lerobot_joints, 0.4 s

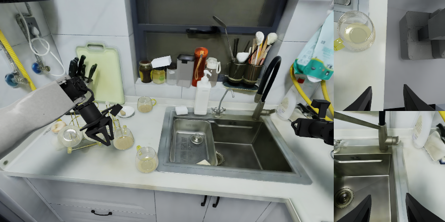R joints -12 -64 12 105 -81 -34 -32, 667 -475 203, 86 -11 -50, -12 -99 0, 43. L joints 66 59 -64 -89 16 30 96, 572 271 201, -25 -46 -85, -97 5 26, 39. Torso joints -414. Base. Camera 152 62 637, 81 0 -59, 1 -100 1
{"right_j1.pos": -12.0, "right_j2.pos": -64.2, "right_j3.pos": 12.0, "right_j4.pos": 105.3, "right_j5.pos": -81.0, "right_j6.pos": -34.1, "right_j7.pos": -31.7, "right_grip.pos": 48, "left_j1.pos": 66.2, "left_j2.pos": 59.3, "left_j3.pos": -64.5, "left_j4.pos": -89.0, "left_j5.pos": 16.1, "left_j6.pos": 29.7, "left_j7.pos": 95.5, "left_grip.pos": 43, "t1.pos": -413.6, "forward.pos": 0.0, "left.pos": 0.0, "turn_left.pos": 0.0}

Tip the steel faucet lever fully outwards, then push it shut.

{"right_j1.pos": -12.0, "right_j2.pos": -64.2, "right_j3.pos": 12.0, "right_j4.pos": 105.3, "right_j5.pos": -81.0, "right_j6.pos": -34.1, "right_j7.pos": -31.7, "right_grip.pos": 48, "left_j1.pos": 66.2, "left_j2.pos": 59.3, "left_j3.pos": -64.5, "left_j4.pos": -89.0, "left_j5.pos": 16.1, "left_j6.pos": 29.7, "left_j7.pos": 95.5, "left_grip.pos": 44, "t1.pos": -413.5, "forward.pos": 11.5, "left.pos": -15.3, "turn_left.pos": 0.2}
